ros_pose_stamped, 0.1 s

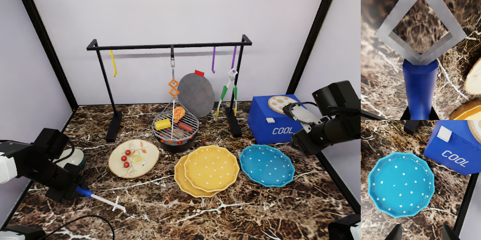R 246 -348 206, 56 3 -83, 40 -88 24, 46. L 173 316 83, 17 -30 -94, 88 -37 28, 18. Camera -173 13 659, 76 -1 -65, -2 -100 -2
right_pose: {position: {x: 0.2460, y: -0.3479, z: 0.2060}, orientation: {x: 0.927, y: 0.235, z: 0.287, w: 0.055}}
right_gripper: {position: 0.0455}
left_pose: {position: {x: 0.1728, y: 0.3161, z: 0.0832}, orientation: {x: 0.829, y: 0.531, z: -0.012, w: 0.176}}
left_gripper: {position: 0.0176}

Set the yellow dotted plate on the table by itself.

right_pose: {position: {x: 0.2345, y: -0.3087, z: 0.1859}, orientation: {x: 0.854, y: 0.402, z: 0.307, w: 0.126}}
right_gripper: {position: 0.0406}
left_pose: {position: {x: 0.1959, y: 0.3178, z: 0.1088}, orientation: {x: 0.874, y: 0.411, z: 0.070, w: 0.248}}
left_gripper: {position: 0.0105}
